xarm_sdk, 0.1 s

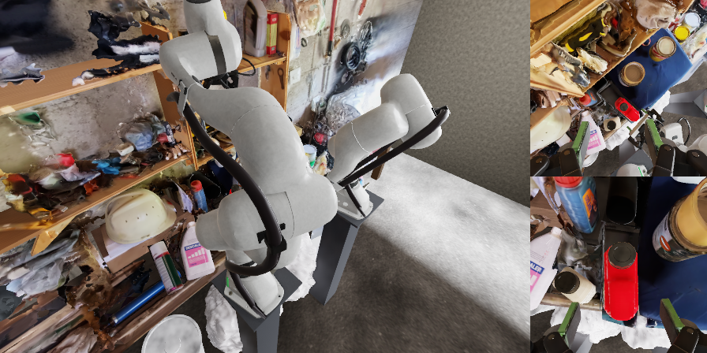R 229 95 155, 60 6 -80, 17 -98 6, 86. L 299 131 581, 37 -29 -88, -62 -79 0, 60. Camera -425 614 976, 54 -52 -66, -69 -72 0
right.set_servo_cartesian([229.0, 94.7, 155.0, 176.0, -36.9, 12.3])
right.set_gripper_position(850)
left.set_servo_cartesian([299.1, 130.6, 580.7, -180.0, -28.3, -38.0])
left.set_gripper_position(600)

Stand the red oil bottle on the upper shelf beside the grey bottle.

right.set_servo_cartesian([257.0, 91.9, 110.8, 175.7, -36.9, 12.8])
left.set_servo_cartesian([299.2, 130.6, 580.7, -180.0, -28.2, -38.1])
left.set_gripper_position(599)
